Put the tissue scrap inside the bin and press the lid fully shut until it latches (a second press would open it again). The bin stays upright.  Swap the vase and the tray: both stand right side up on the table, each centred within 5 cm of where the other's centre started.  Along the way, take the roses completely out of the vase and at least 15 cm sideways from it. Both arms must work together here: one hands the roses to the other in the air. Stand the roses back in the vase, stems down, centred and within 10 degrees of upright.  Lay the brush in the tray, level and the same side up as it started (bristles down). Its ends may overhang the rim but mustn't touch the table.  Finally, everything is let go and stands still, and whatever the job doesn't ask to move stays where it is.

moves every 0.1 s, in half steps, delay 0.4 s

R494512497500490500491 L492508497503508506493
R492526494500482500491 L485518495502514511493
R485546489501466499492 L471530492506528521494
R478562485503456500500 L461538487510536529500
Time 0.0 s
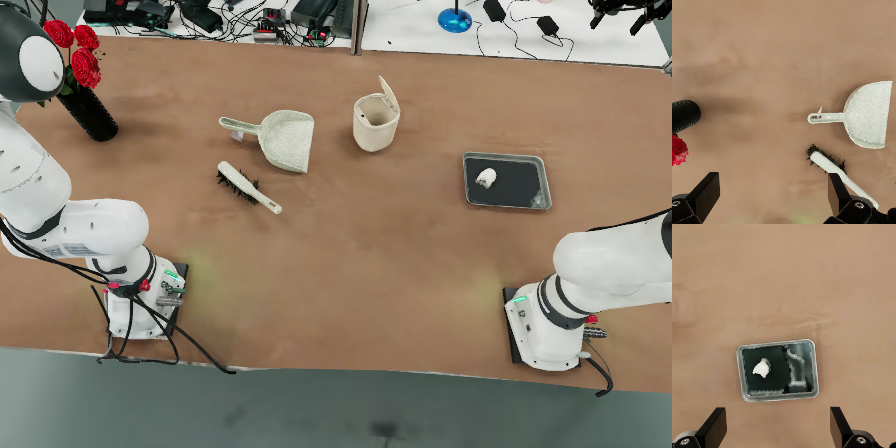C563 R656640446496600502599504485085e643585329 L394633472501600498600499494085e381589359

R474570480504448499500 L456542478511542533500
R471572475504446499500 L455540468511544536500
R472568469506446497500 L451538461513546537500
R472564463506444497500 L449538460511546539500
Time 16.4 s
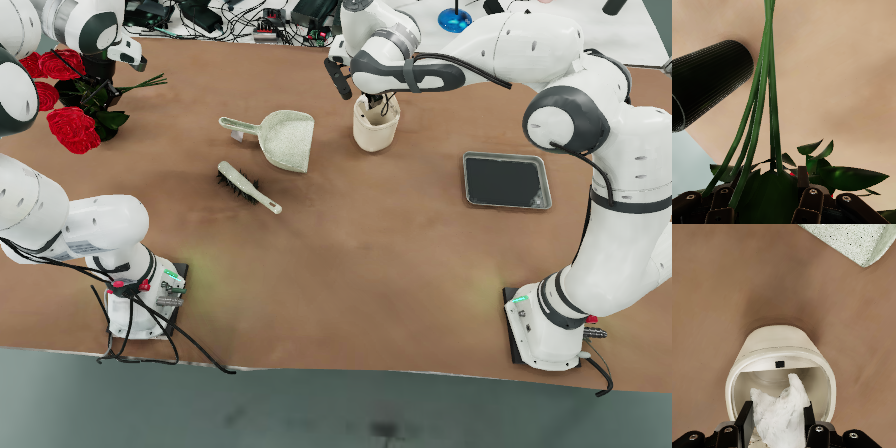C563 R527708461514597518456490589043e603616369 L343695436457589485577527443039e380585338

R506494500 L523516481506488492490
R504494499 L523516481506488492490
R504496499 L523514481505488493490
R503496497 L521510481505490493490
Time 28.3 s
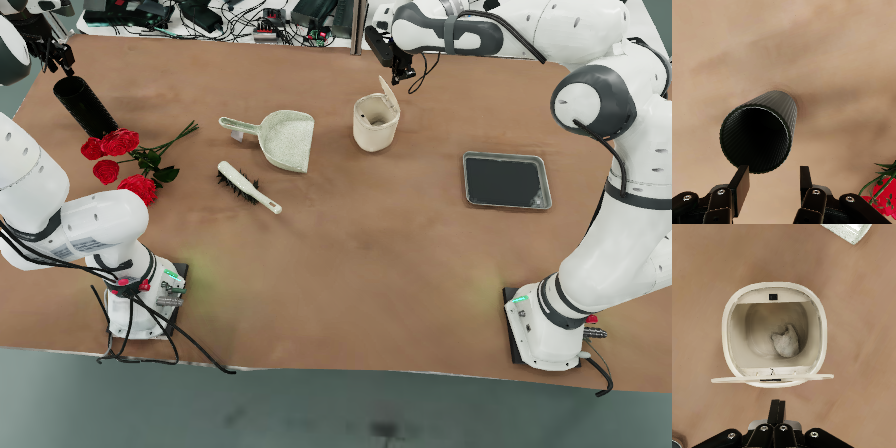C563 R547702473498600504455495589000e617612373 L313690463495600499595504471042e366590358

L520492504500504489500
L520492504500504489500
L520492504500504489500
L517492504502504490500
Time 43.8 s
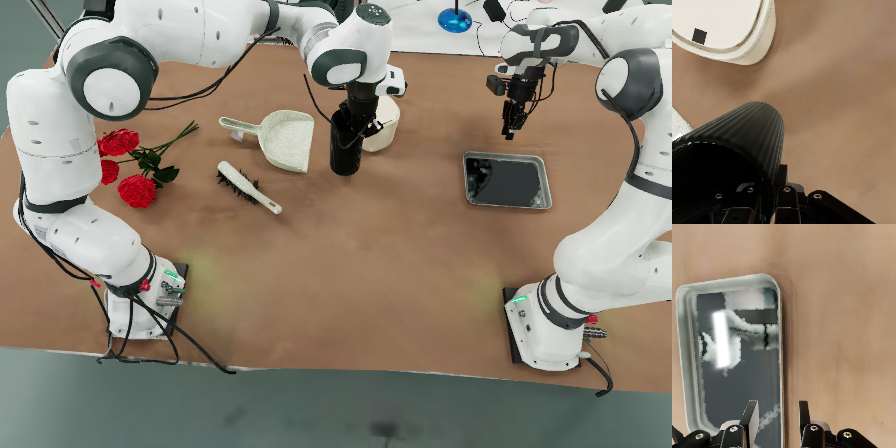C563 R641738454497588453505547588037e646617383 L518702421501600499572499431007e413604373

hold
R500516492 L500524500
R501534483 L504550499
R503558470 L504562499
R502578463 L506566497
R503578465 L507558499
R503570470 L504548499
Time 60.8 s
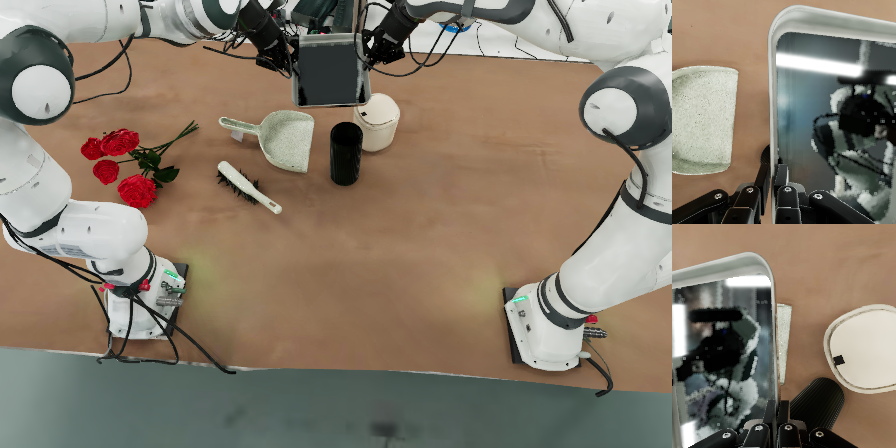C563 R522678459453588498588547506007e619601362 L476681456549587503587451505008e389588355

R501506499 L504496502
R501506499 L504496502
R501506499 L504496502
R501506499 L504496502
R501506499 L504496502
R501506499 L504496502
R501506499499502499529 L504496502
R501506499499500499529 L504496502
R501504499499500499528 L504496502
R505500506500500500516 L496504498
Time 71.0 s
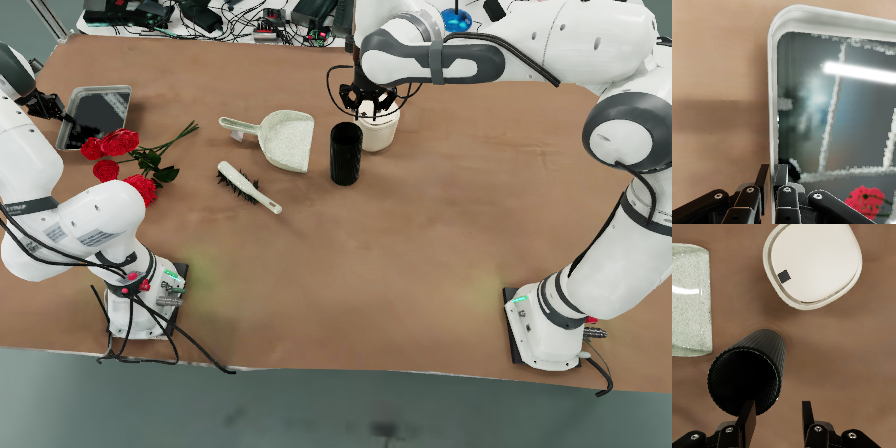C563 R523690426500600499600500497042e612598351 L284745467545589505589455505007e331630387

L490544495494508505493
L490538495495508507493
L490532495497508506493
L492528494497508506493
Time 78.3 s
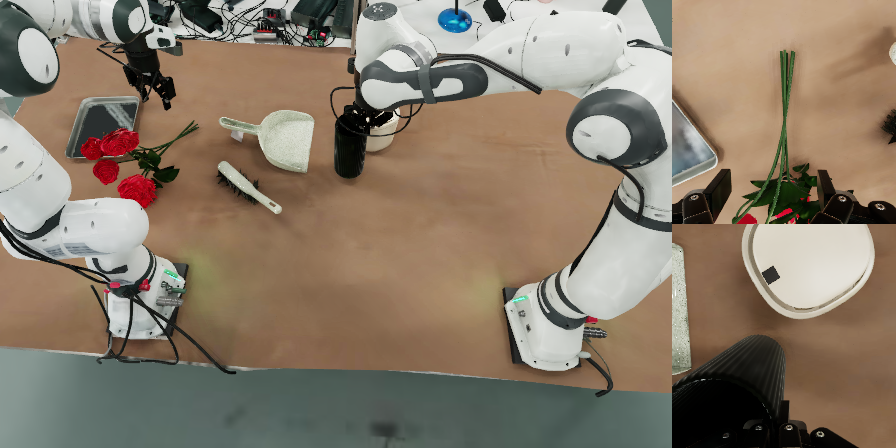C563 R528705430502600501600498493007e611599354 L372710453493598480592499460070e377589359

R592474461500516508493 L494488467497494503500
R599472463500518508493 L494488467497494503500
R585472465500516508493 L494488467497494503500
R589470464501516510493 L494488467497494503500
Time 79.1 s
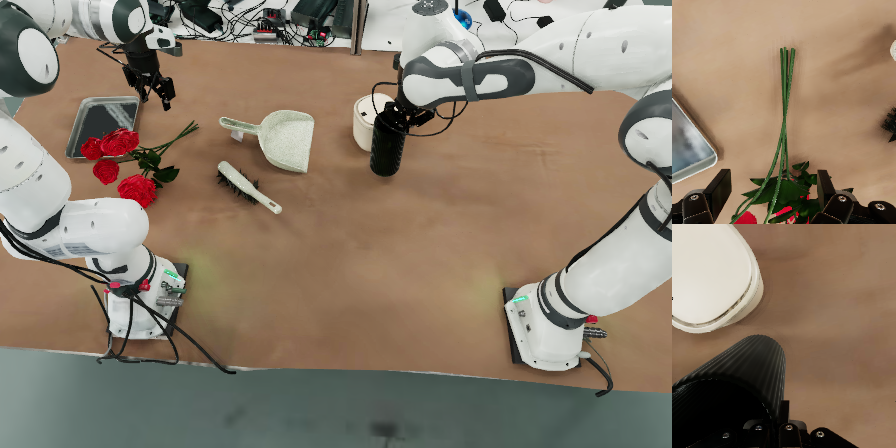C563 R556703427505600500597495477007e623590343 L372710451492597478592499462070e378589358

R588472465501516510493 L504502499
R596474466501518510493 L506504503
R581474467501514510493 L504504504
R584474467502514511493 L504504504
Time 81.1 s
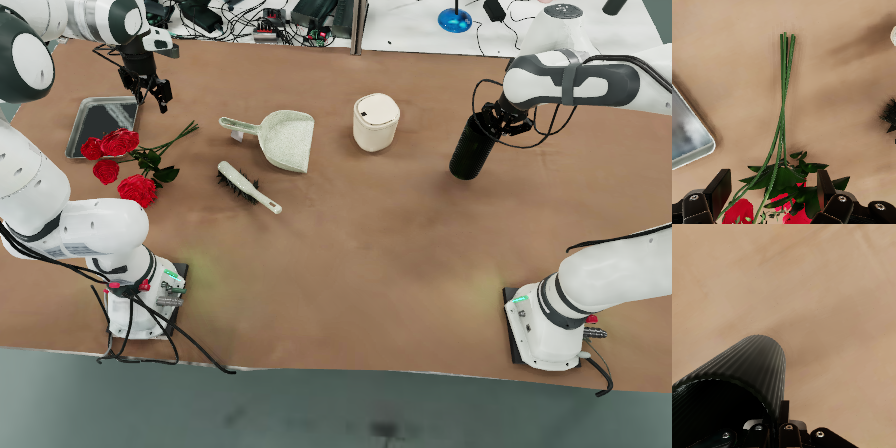C563 R615702421503600497583496444007e642584319 L371708448492597478593499463070e378588355

R585478468507500505493 L501504504
R595478467506500503493 L501504504
R578478469506498503493 L501504504
R579484468506498503493 L501504504
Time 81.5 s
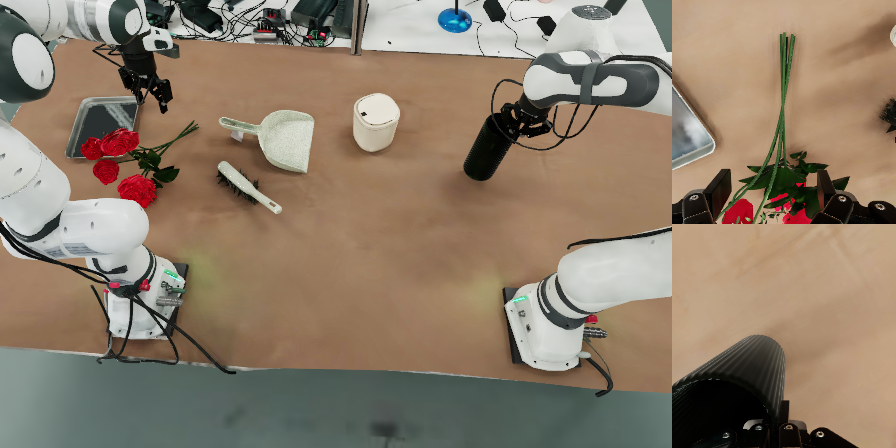C563 R626702420502600497581497441007e644584316 L372708448492597478593499463070e378588355

R576488468506498503493 L501504504
R566490469506496503493 L501504504
R548508472506496503493 L501504504
R527520476508496503493 L501504504
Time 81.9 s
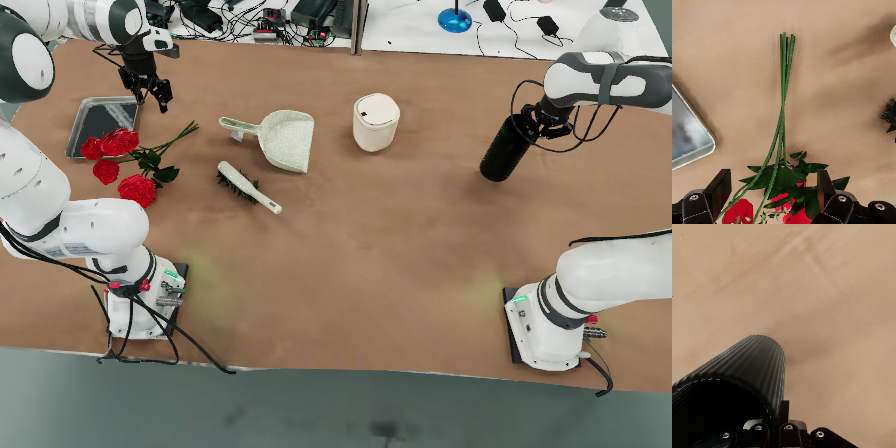C563 R640702419501600497579497439007e645584313 L372708448492597478593499463070e378588355

R511528479508496503493 L501504504
R505522482507494502493 L501504504
R505520485506494503493 L501504504
R505516490504494502493 L501502504
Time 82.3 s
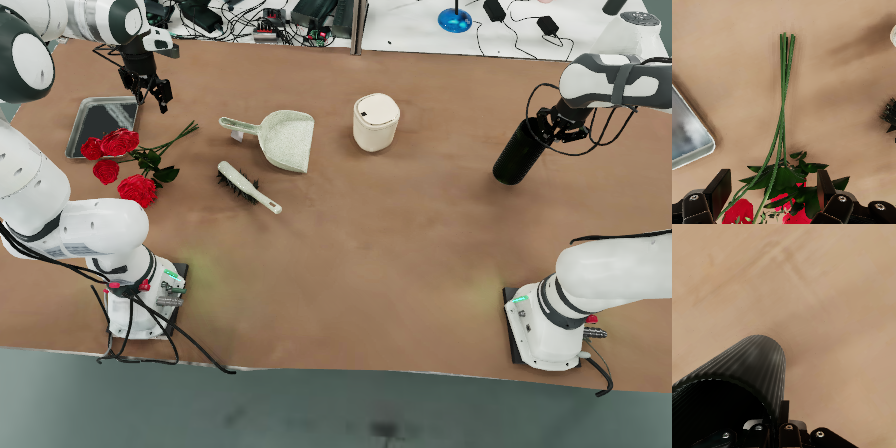C563 R647704418501600497579497438007e646584313 L372708448492597478593499463070e378588355

R506516495504496502493 L501502507
R506516495504496502493 L501500507
R507516496504496502493 L501500507
R506518495 L501498507
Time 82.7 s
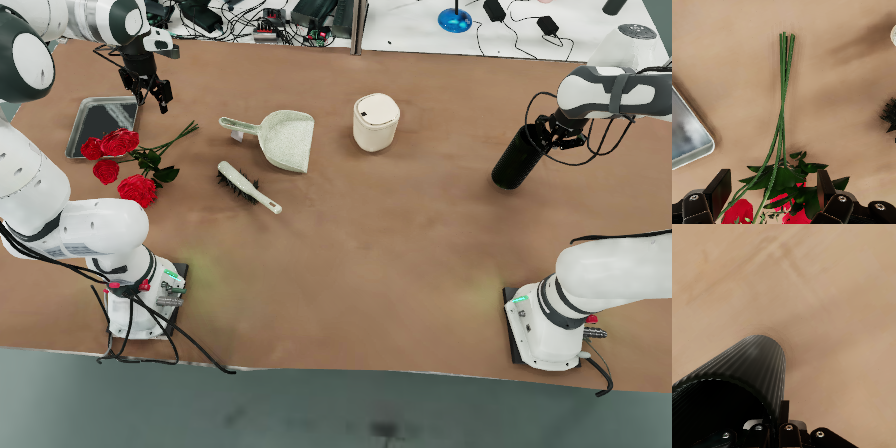C563 R647708416501600498579498439007e646584313 L372709448492597478593499463070e378588356

R506518495 L501498507
R506512495 L500498506
R506506495 L500498506
R506500495503496503493 L500498506
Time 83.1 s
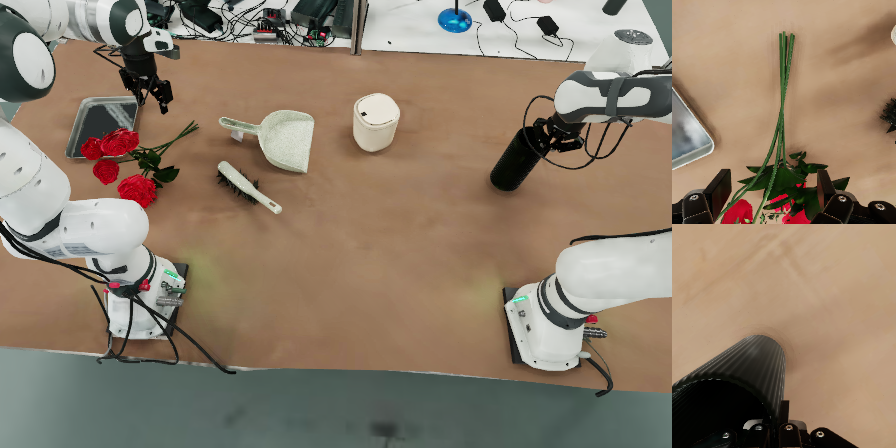C563 R647711416501600498579498439007e646584315 L372709448492597478593499463070e378588356

R506498495504496502493 L500498506
R506496495 L503498506
R503496494503498503528 L501498504
R502496493503498503528 L501500504
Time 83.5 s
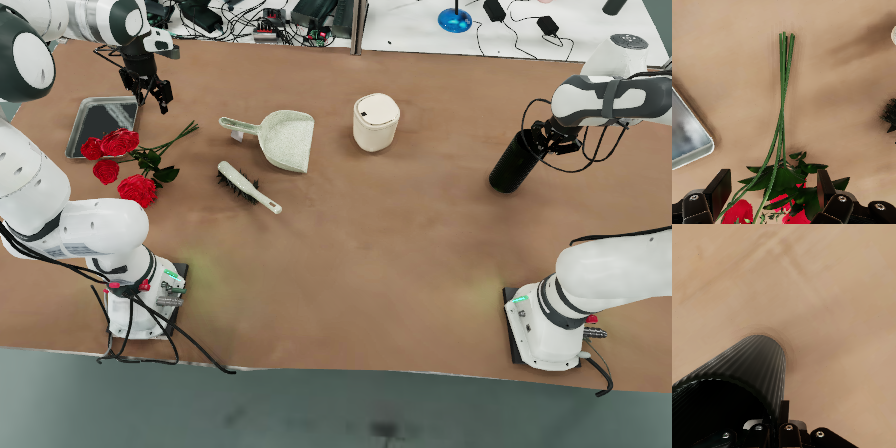C563 R647713416501600498579498439007e646584316 L372709448492597478593499463070e378588356

R502496493503498503528
R502498490503498503516
R502498487
R503500486
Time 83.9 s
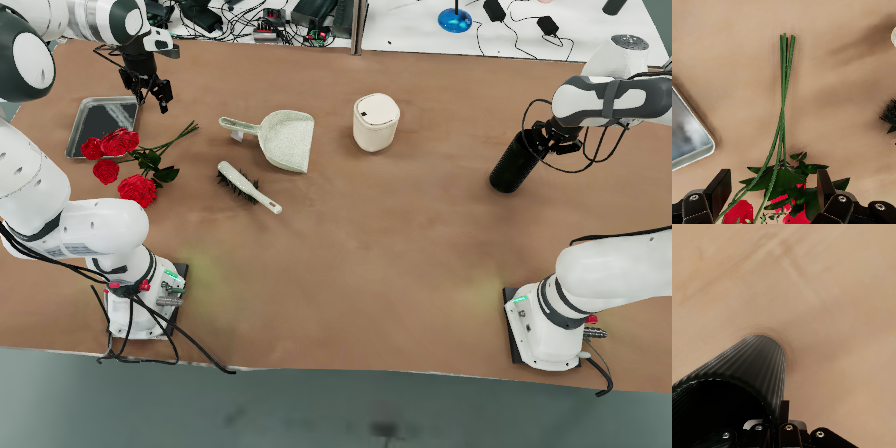C563 R648713416501600499579498439019e646584316 L372709448492597478593499463070e378588356

R502500485
R502500485
R502500485
R502500485
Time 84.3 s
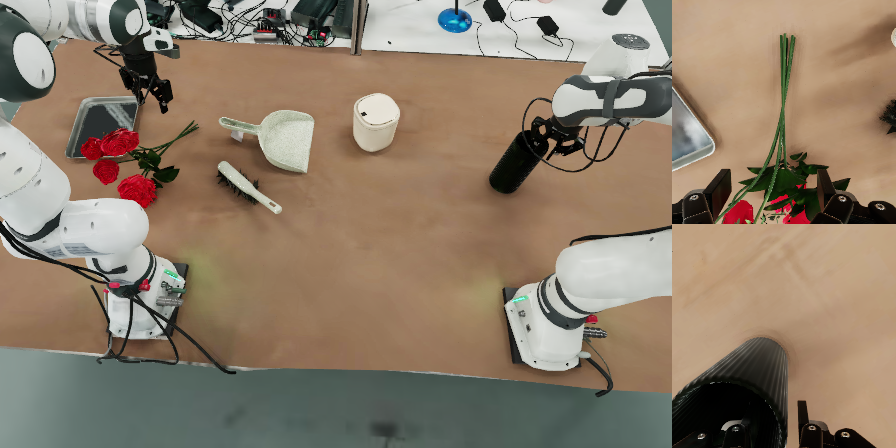C563 R648712417501600500579499439035e646584316 L372709448492597478593499463070e378588356

R502500485
R499500484
R496500484
R493498487
R492498488
R492496491
R492498491
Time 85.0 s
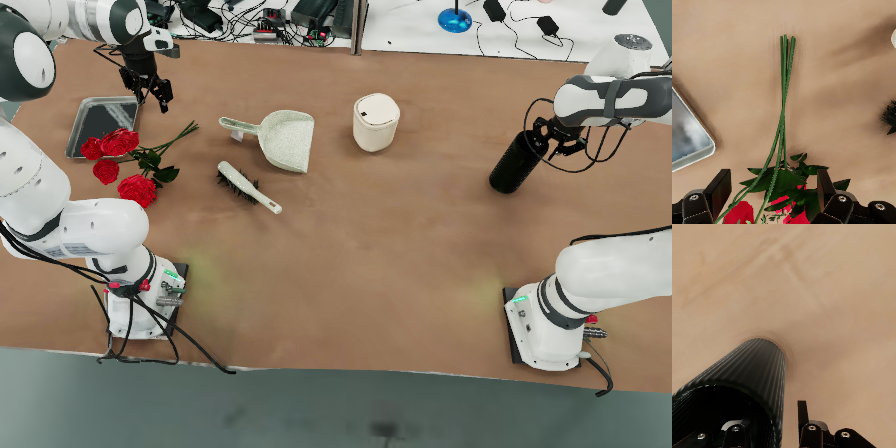C563 R649713417501600499580499440035e646584316 L372709448492597478593499463070e378588356

R492498491
R492498491
R492498491
R492498491
R492498491
R493498493
R493498495
R494498500
R496500501
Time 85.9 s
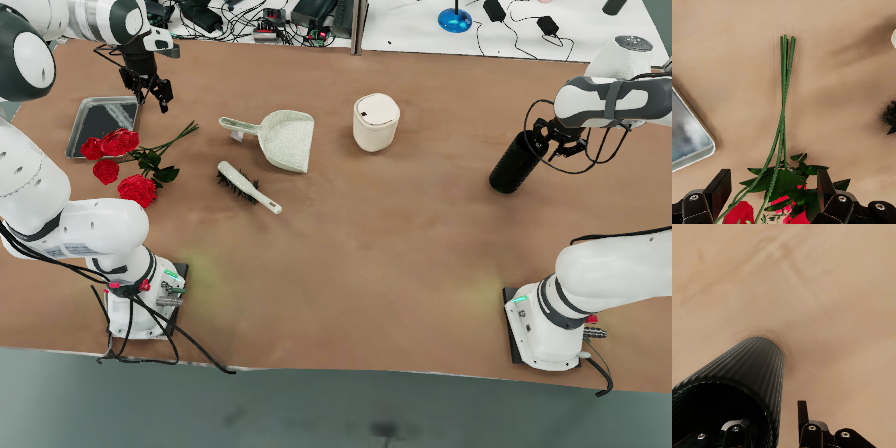C563 R649713415501600499580499440035e646584315 L372709448492597478593499463070e378588356

R496500501
R496500501
R496500501
R496500501
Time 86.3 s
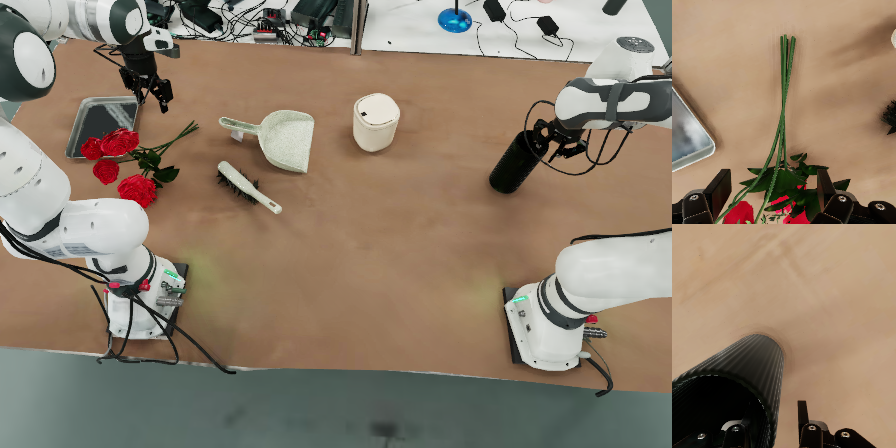C563 R648712415501600500580499440035e646584314 L372709448492597478593499463070e378588356

R496500501
hold
hold
hold
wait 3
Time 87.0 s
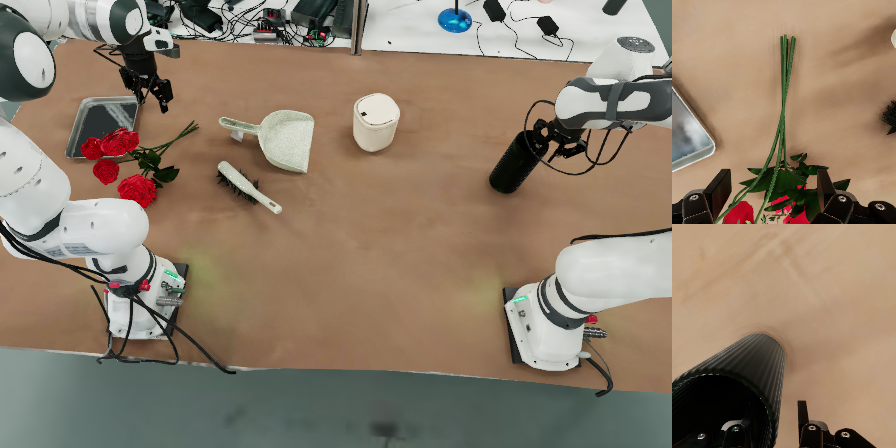C563 R648712415500600500580500440035e646584314 L372709448492597478593499463070e378588356

hold
R501474501 L499528493
R500448500 L496554487500502500500
R494422503499500501540 L495582480
R487404504496502504540 L491600473
R481398506494502505539 L487606471500504500500
R486422505496502504525 L484580477
R464438511490504509513 L481578477
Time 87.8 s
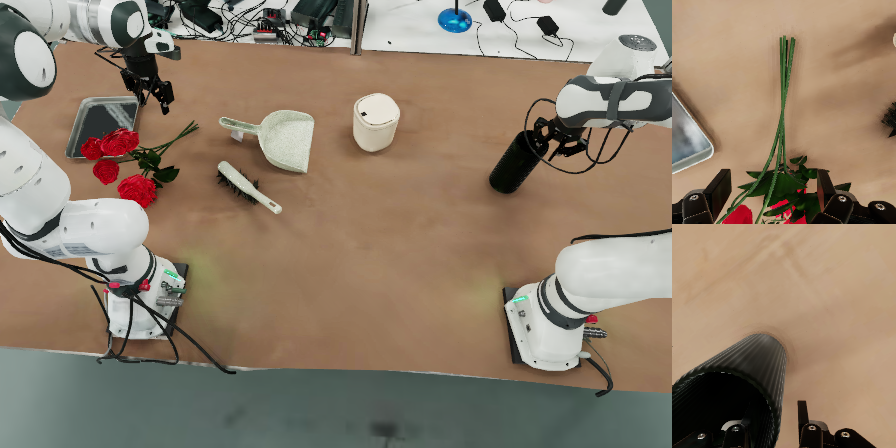C563 R648709415500600500580500440037e646584311 L372713448493597479593499462070e378589358

R444454516487508515500 L478576476501504504500
R428456522481510520500 L476586476500506506500
R441468524484506515500 L477570478500506506500
R436474531481508515500 L478562479500504506500
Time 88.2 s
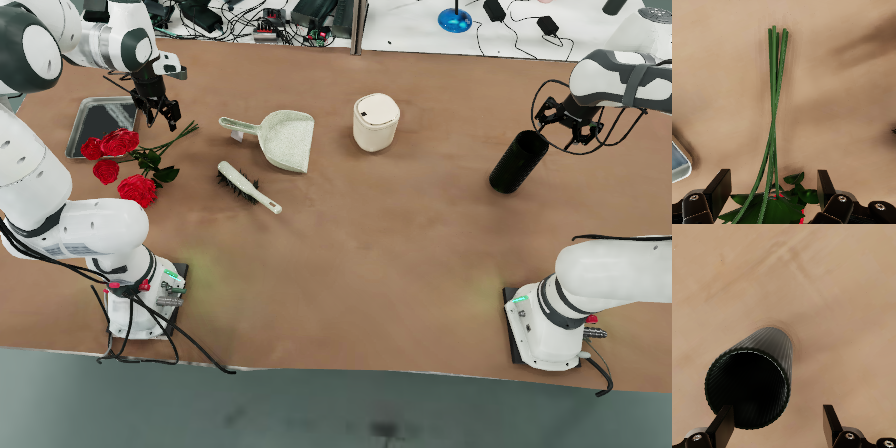C563 R645696416496600500579503439075e646585306 L373727445494598479593497463070e377591363

R429482538478510517500 L479554484500504506500
R416482542475512520500 L478552485500504506500
R439492540478510515500 L479538486501504504500
R437490541477510513500 L481532488501504504500
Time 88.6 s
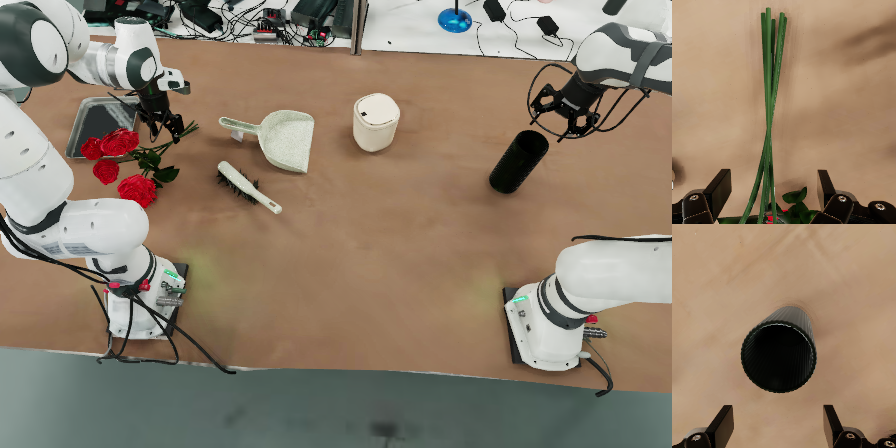C563 R635688417486599496577509437076e646585306 L372738442494597478592497462070e376593368

R432488541475512515500 L481526488501504504500
R419482542474514519500 L482526487501504504500
R439488537477510513500 L484518488501506504500
R436488540477510513500 L485514489501506504500
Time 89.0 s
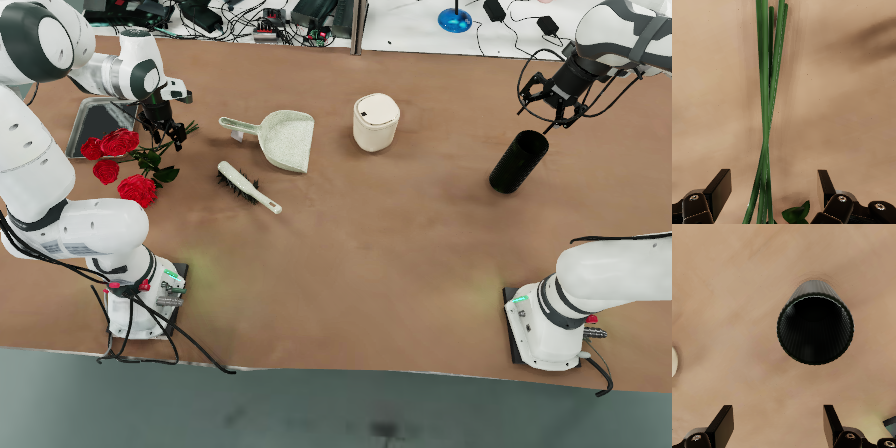C563 R625684420474596490574513434076e646584312 L371745441494597478593497462070e375595372

R430488540475512515500 L485508492500504506500
R419484542474514519500 L485504492501504504500
R439492537478510512500 L485502492501504504500
R438492538477510513500 L485502492501504504500
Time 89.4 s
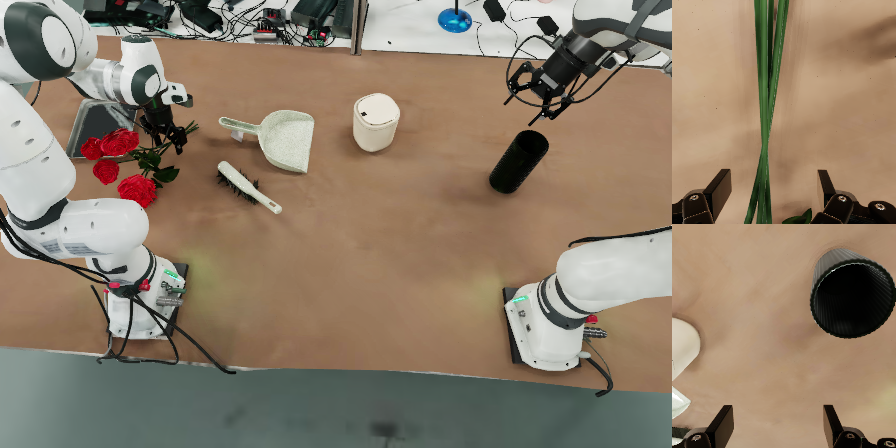C563 R614680423463592485569516430076e645584318 L371747441494597479592497462070e375596374

R430490540475510515500 L485502492501504504500
R416484542472512517500 L485502492501504504500
R438494536477510510500 L485502492501504504500
R435494538475510512500 L485502492501504504500
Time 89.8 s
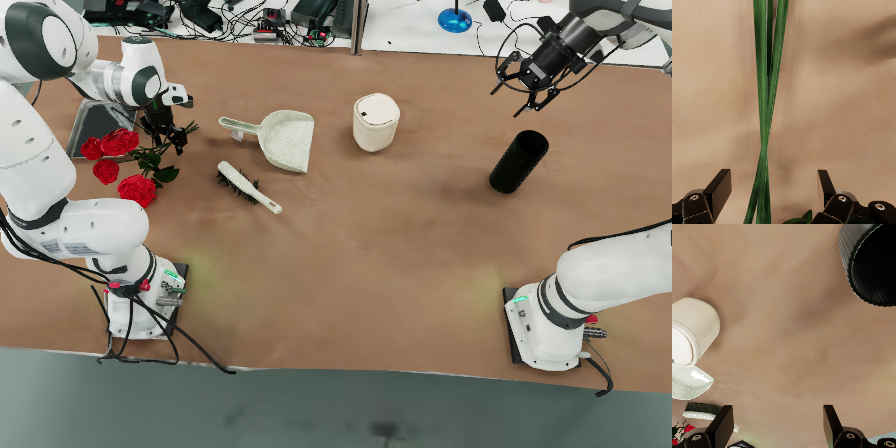C563 R604676426453586481564519426076e643584324 L370748441494597479593497462070e375596374

R429492538475510515500 L488502492
R418486540472510517500 L493500493
R438496536477508510500 L496498496
R433498537475508512500 L500496497
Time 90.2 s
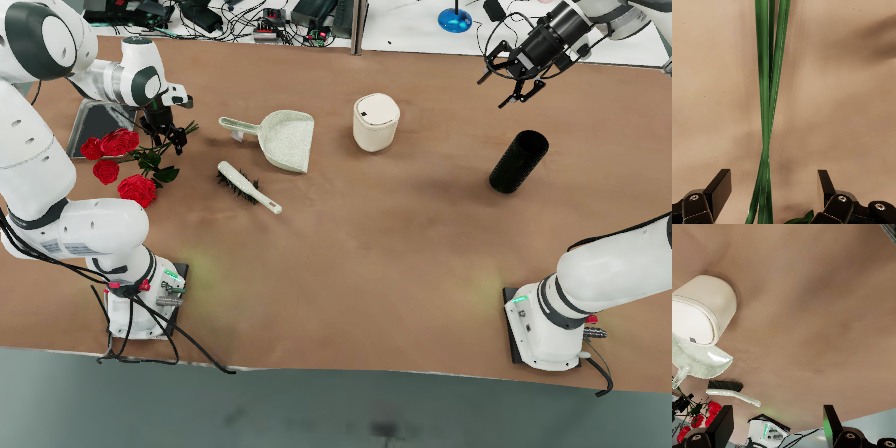C563 R592670429441578477558520421076e642585331 L369748440493597479592499461070e375596374

R426496538475508515500 L501496499
R415490540472510517500 L501494499
R436500534477506510500 L501494499
R433500537475506512500 L501494499500502500460
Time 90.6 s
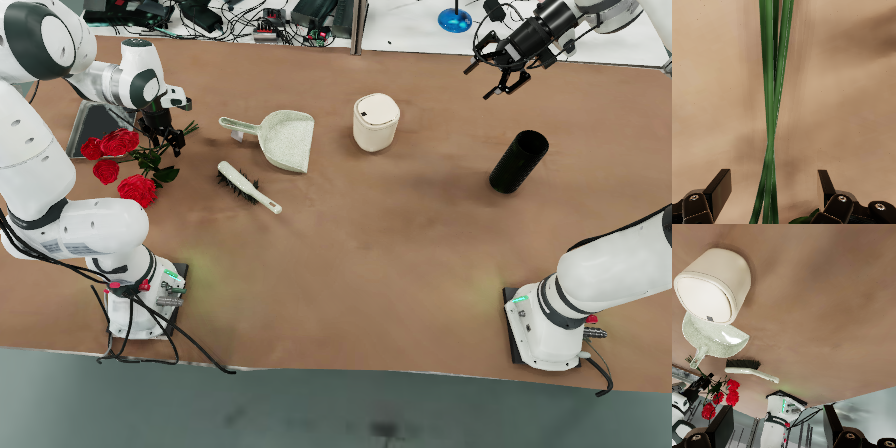C563 R584666432433570475553521418076e640586335 L368748440492597479592499461070e374596374

R428496537474508513500 L501494499500502500460
R415490540472510517500 L501494499500502500460
R435502533477506510500 L503494500500500500460
R431502534475506512500 L503496500500500500463
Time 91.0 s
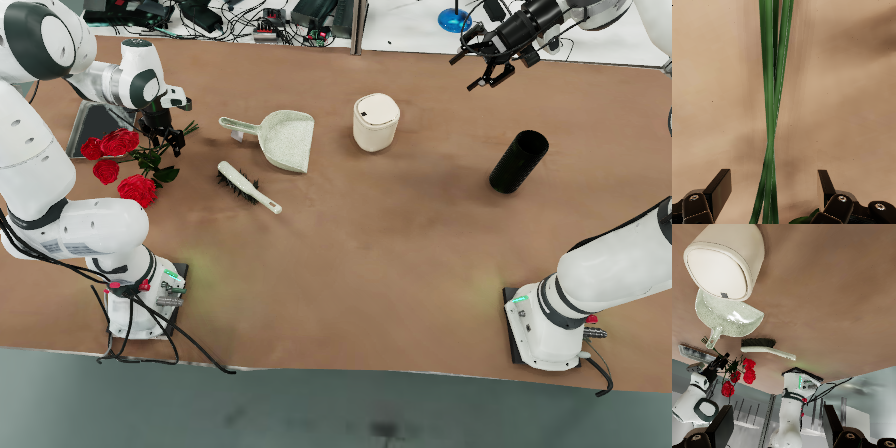C563 R573662435425561473547521415076e639587340 L368749440492597479592499461068e374596374

R425498536475506515500 L501496499500500500463
R413492539471508519500 L501496499500500500463
R432504533475504512500 L501496499
R429506532475504512500 L501496499
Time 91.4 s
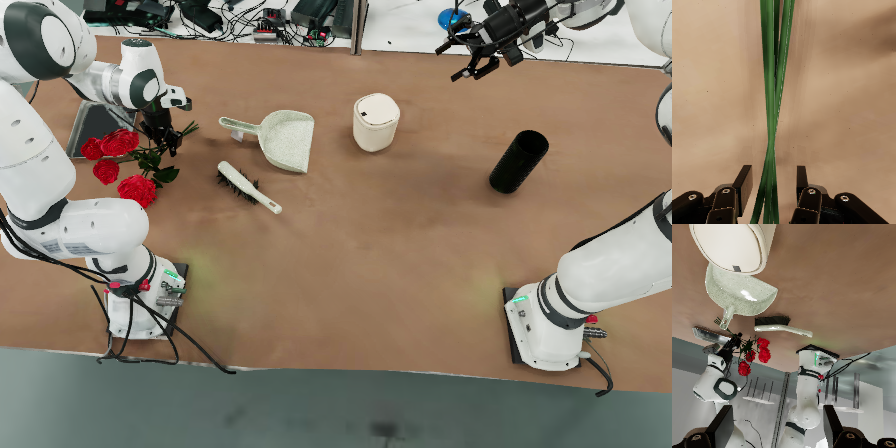C563 R562657439417549473540519411076e637589345 L368748440492597479592499461037e374596374

R423502535475504515500 L501496499
R411494539474506519500 L501496499
R429504532477504510500 L501496499
R425506534475504512500 L501496499
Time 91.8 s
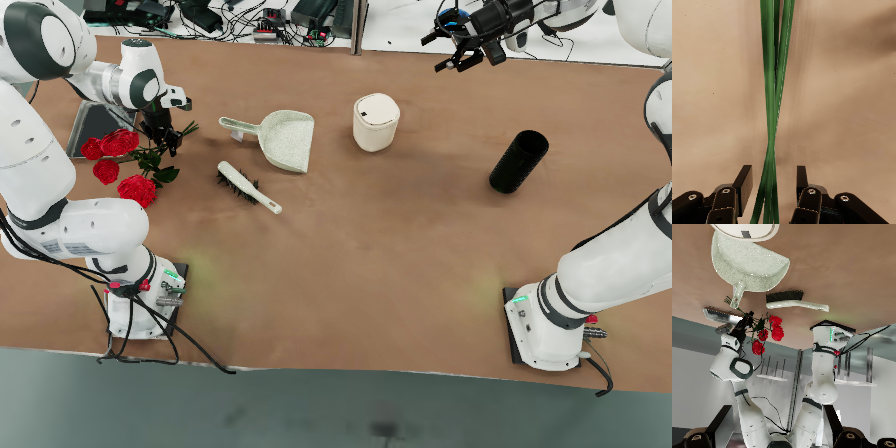C563 R553653442412539474535517408076e635590348 L368748440492597479592499461037e374596374

R421504538475506515500 L501496499
R409498543474508519500 L501496499
R425512536478504512500 L501496499
R425514536478504509500 L501496499
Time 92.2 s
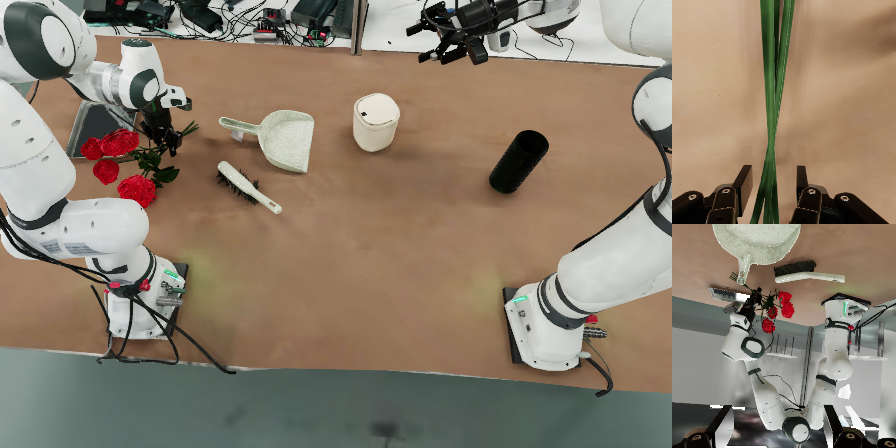C563 R543648445407527474531514406076e633592352 L368748440492597479592499461037e374596374

R428512537478504509500 L501496499
R428510537480504510500 L501496499
R431512534480504510500 L501496499
R441518530481502506500 L501496499
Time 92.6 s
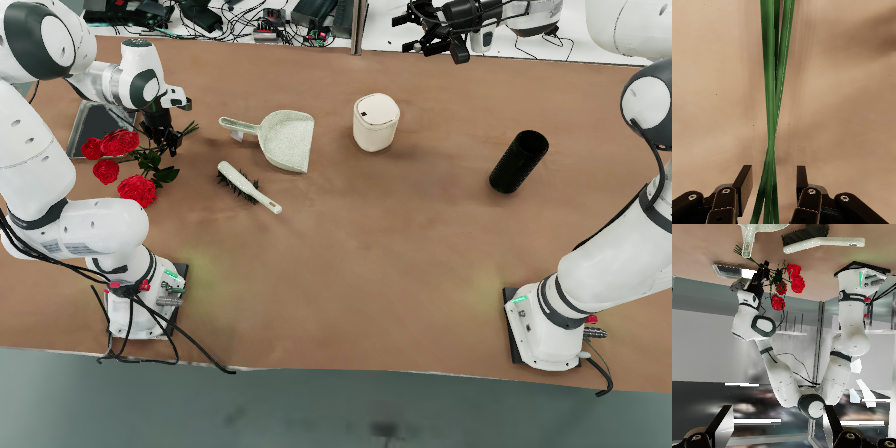C563 R534644448404515476525511404076e631594355 L368748440492597479592499461037e374596374

R448522529483502505500
R455524528483500502500
R458524525484500501500
R459526524486500499500
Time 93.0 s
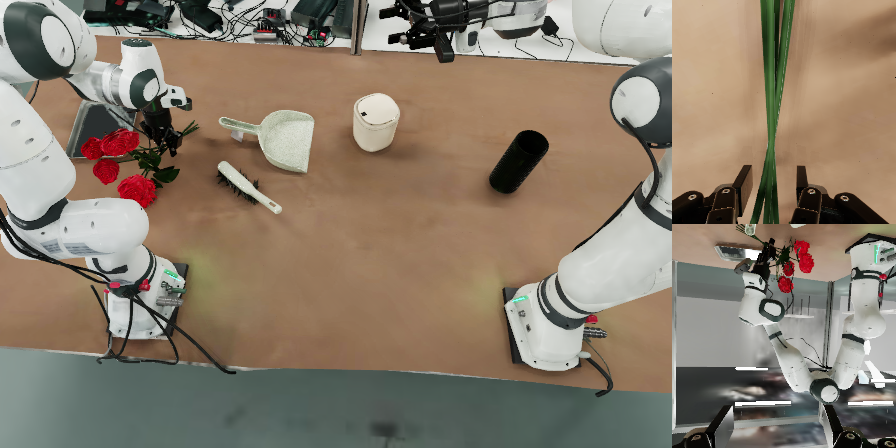C563 R525640450402505479521508403076e629596358 L369748440492597479592499461037e374596374

R461526522487500501500
R459526521487500501500
R461528520487500501500
R467530520487498498500
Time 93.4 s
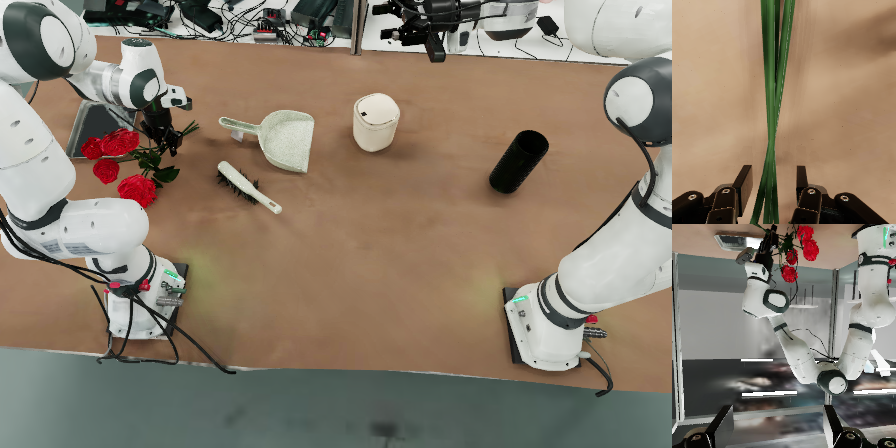C563 R522639452402502480520506402076e628597360 L369748440492598479592499460037e374596373

R472534517489498497500
R475534517489498497500
R477534516489498497500
R478534515489498497500
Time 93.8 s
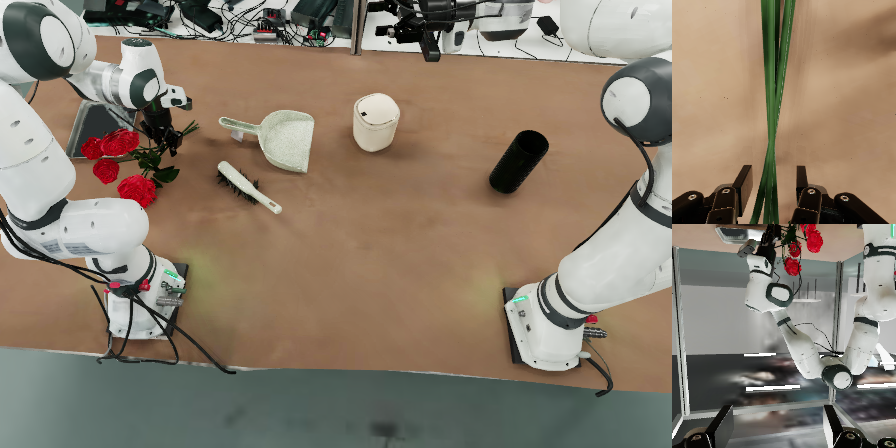C563 R520638453402499481519505402076e628598360 L369748440492598479592499461037e374596373

R478534515490496495500
R478534515490496495500
R478534515490496495500
R477536513490496495500
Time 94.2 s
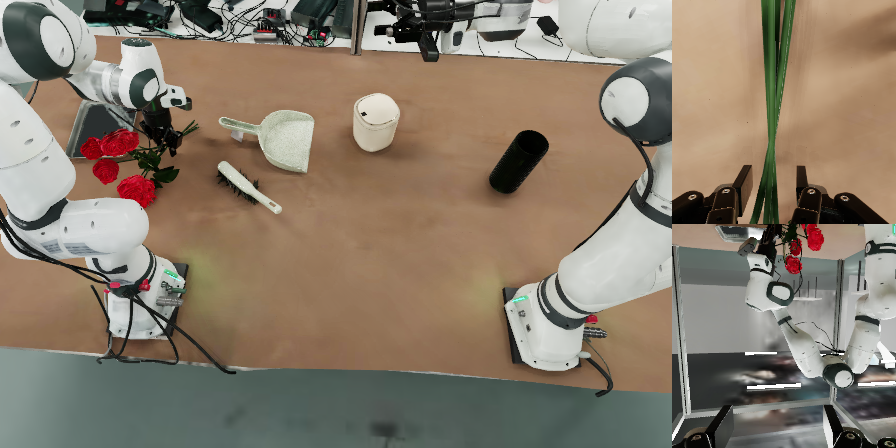C563 R520638453402499482518505402076e628598360 L369748440492597479592499461037e374596373

R478536512489496494500
R478536512489496494500
R478536512490496495500
R478536512490496495500
R500500500500500500500
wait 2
R499510499
R497518497
R496522498
R496522498
R490536501490498495500 L500472500
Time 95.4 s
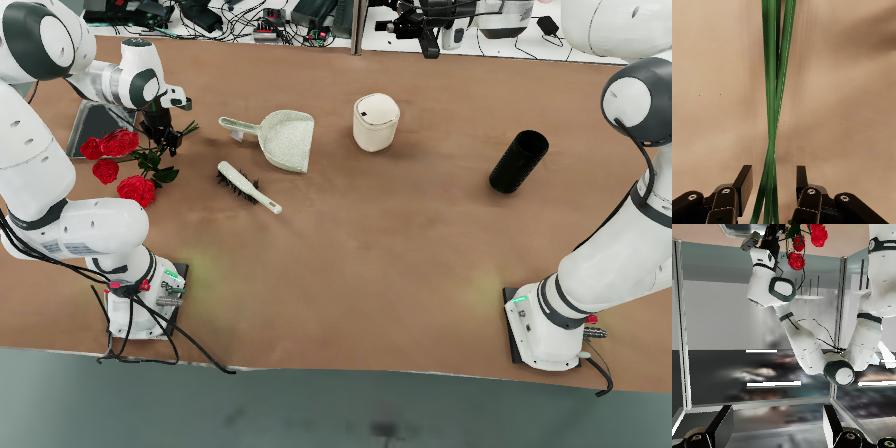C563 R520635453402498482518507402076e628597360 L369748439492597479592499461037e374596373

R484550504489496494500 L500444500
R480560505485496492500 L508418500501506504490
R476564506485494492500 L517400504503510506490
R473566509483494491500 L524398502502514509490
R474556507486494491500 L538410503505524517490
R476546509488494492500 L548426502506534524490
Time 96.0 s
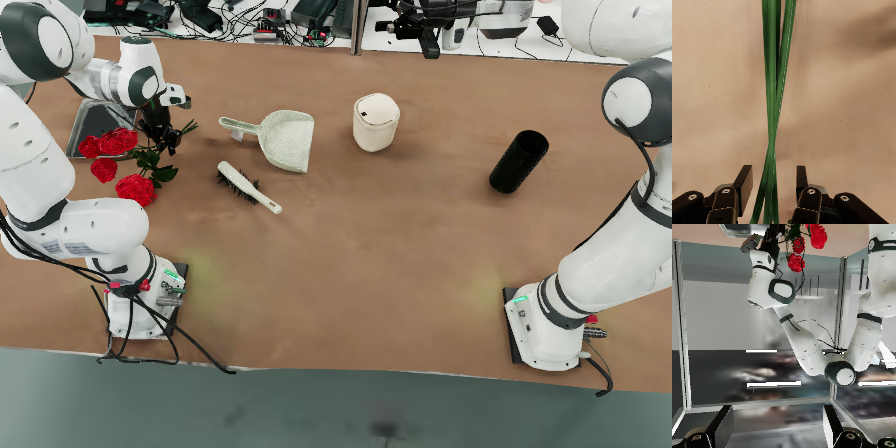C563 R520636453402498482518506402076e628598360 L368743439491597479592500461037e375594370

R478536509490496493500 L558438504507542531490
R481532509492496494500 L565446503507544534490
R481530509493496493500 L564446504507544534490
R481530509493496493500 L561446507507544534490
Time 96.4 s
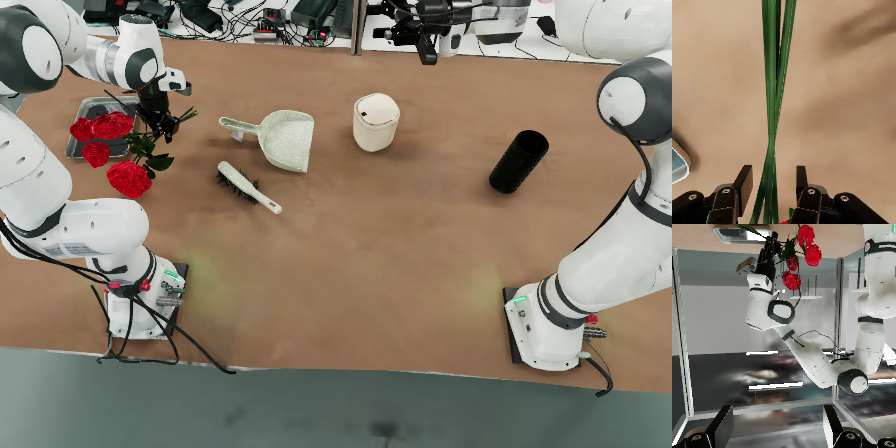C563 R519640453402498482518502402076e627599362 L373728441483597482588507453037e378590360

R481530509493496493500 L556444508507544534490
R481530509493496493500 L556442511507544534490
R481530509493496493500 L559442514509544533490
R483530508493496493500 L562442517509544533490
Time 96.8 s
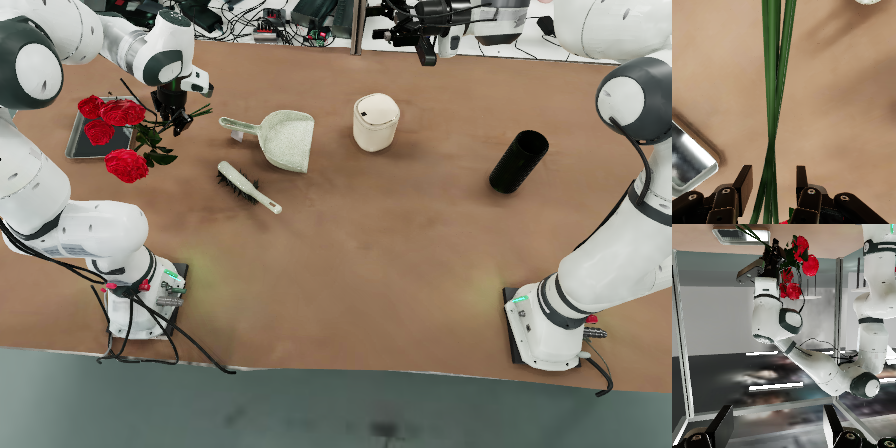C563 R519640453402498482518502402076e627599362 L383720441463593491573522435037e383588354

R487526507496496496500 L563444518509544533490
R496518504 L564446520507544534490
R501510501 L567448523507544534490
R504504502 L570452523507546534490
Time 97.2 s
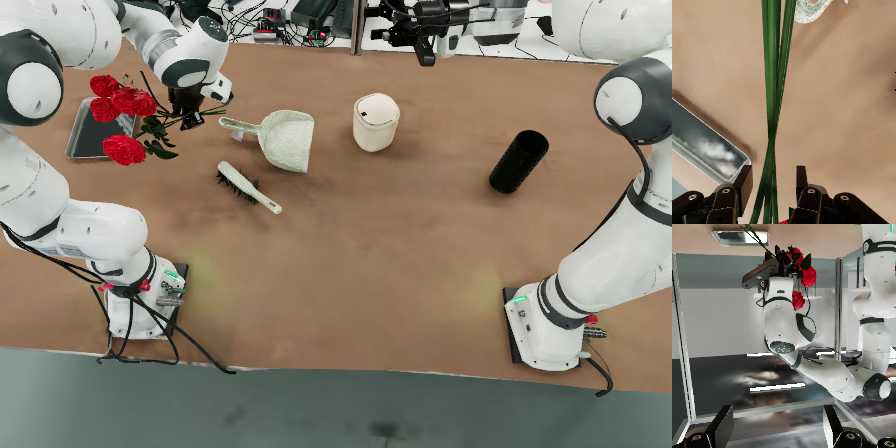C563 R517643454402499481519499402076e626600363 L393711442446584505550537422037e387587349

R504502499 L571454524509546533490
R504502499 L573458523506546533490
R506504497 L574462522506544533490
R506506497 L574464522506544533490
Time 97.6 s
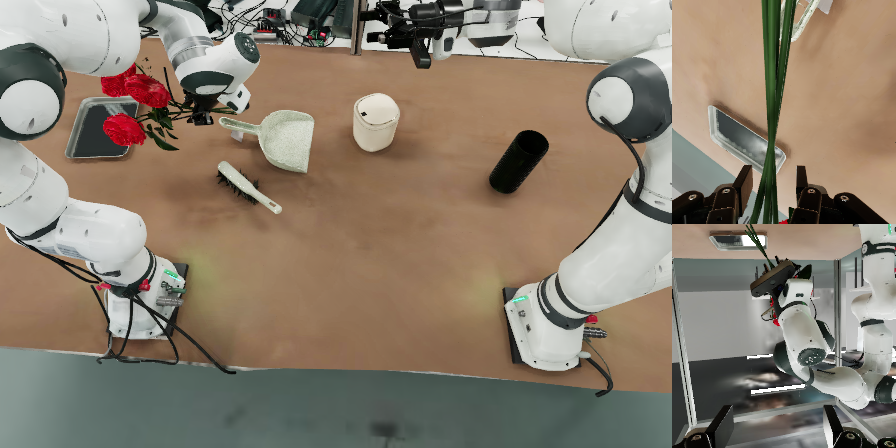C563 R516644454402499481519498402076e625601364 L402703443435572521524547415037e390586347

R506506497 L578468523504546534490
R506506497 L580472522501546534490
R506506497 L580478522500546535490
R506506497 L581482520498546537490
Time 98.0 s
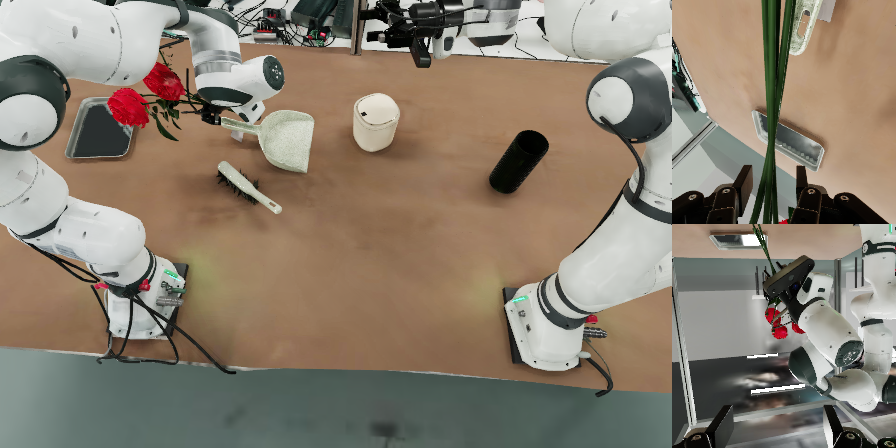C563 R516644455402499481519498402076e625601364 L411695444430559539498554416037e392586345

R504504499 L581486520498546537490
R504502499 L583488519497546538490
L581490518497546538490
L583490516497546538490
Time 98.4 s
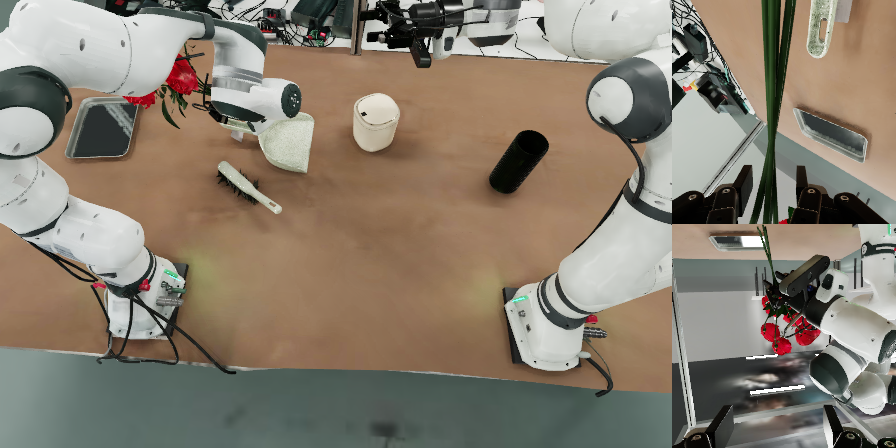C563 R516644454402500481519498402076e625601364 L419688446430546555475556421037e394587344

L583490516497546538490
L583488513498546540490
L583488513498546540490
L582490512498546540490
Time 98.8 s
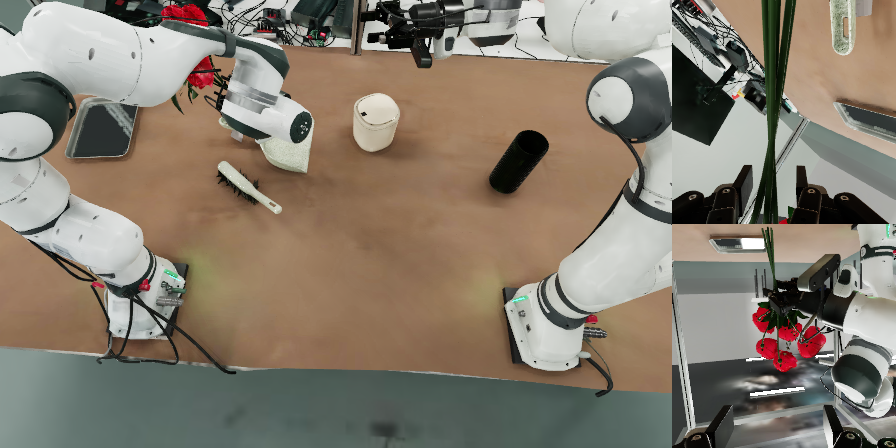C563 R517644454402500480519498402076e625601364 L429682448437533570450552431037e395587344

L583490511500546541490
L583490511500546541490
L587488509500546541490
L592486508498546540490
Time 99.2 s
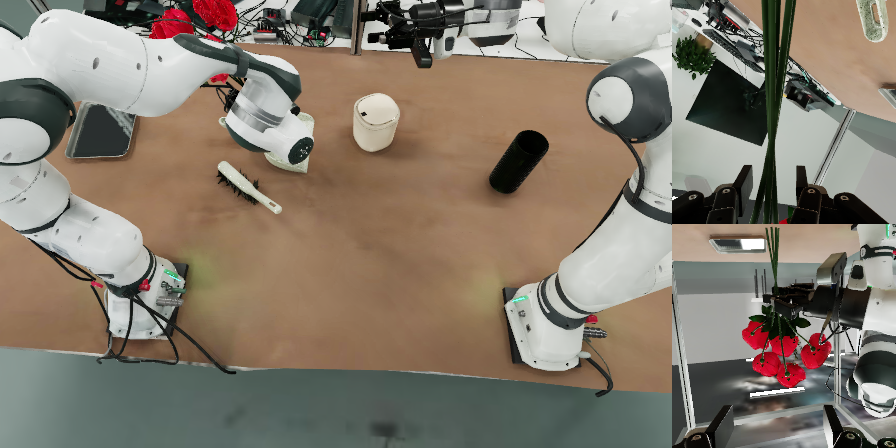C563 R517644454402500480520498402076e625601364 L439677450448520583428543445037e396587343

L599486507497544538490
L604486507497542535490
L595490505496536531490
L597490506496532528490
